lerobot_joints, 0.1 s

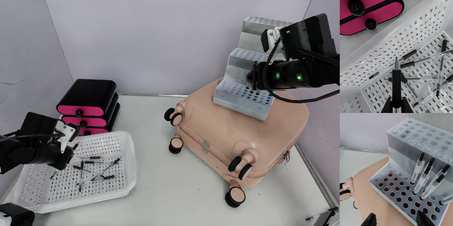R joints 40 77 96 -56 24 18, 319 -228 400, 82 16 -55, 17 -98 -3, 43. L joints -17 50 31 -36 -6 8, 236 350 129, 59 -7 -81, -33 -93 -16, 8. Camera -176 8 685, 76 1 -65, 3 -100 2
{"right_j1.pos": 39.8, "right_j2.pos": 77.0, "right_j3.pos": 96.4, "right_j4.pos": -55.8, "right_j5.pos": 24.1, "right_j6.pos": 18.5, "right_grip.pos": 48, "left_j1.pos": -16.8, "left_j2.pos": 50.3, "left_j3.pos": 30.8, "left_j4.pos": -35.5, "left_j5.pos": -6.1, "left_j6.pos": 7.6, "left_grip.pos": 9}

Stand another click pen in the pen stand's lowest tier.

{"right_j1.pos": 56.2, "right_j2.pos": 84.0, "right_j3.pos": 97.9, "right_j4.pos": -56.0, "right_j5.pos": 45.9, "right_j6.pos": 41.8, "right_grip.pos": 50, "left_j1.pos": -25.8, "left_j2.pos": 57.0, "left_j3.pos": 48.2, "left_j4.pos": -51.1, "left_j5.pos": -5.7, "left_j6.pos": -16.1, "left_grip.pos": 0}
